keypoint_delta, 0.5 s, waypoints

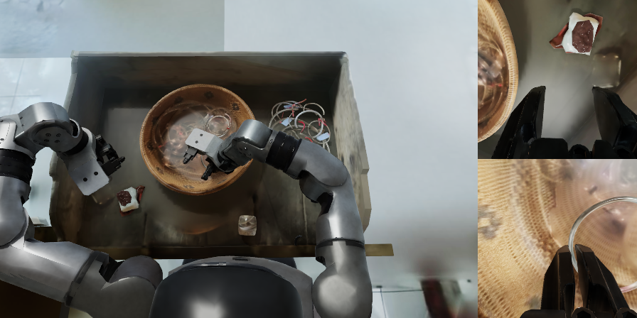R -69 638 189, -41 91 2, 43 17 89, 5. L -272 536 159, 7 99 -12, -86 0 -52, 38. Camera 665, 0 95 32, 100 0 0

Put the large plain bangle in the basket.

R499495502502501509498499500 L500500500496500497504500502
